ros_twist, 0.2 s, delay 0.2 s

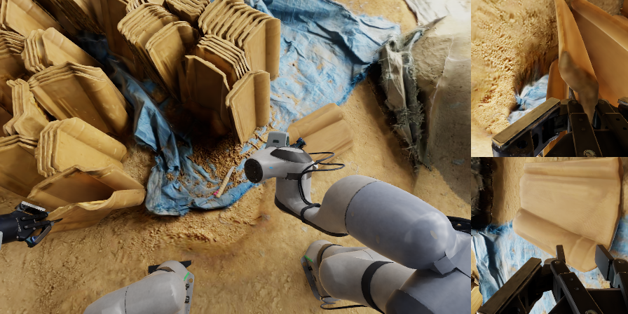R 421 -251 164, 36 -62 -69, -32 61 -72, 40. L 257 569 280, 21 -35 -91, 92 38 7, 10. Camera 148 30 1015, 30 -4 -95, -13 -99 0

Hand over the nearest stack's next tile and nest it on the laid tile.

right_twist: {linear: {x: 0.000, y: 0.000, z: 0.000}, angular: {x: 0.00, y: 0.00, z: 0.00}}
right_gripper: {position: 0.040}
left_twist: {linear: {x: 0.000, y: 0.000, z: 0.000}, angular: {x: 0.00, y: 0.00, z: 0.00}}
left_gripper: {position: 0.000}
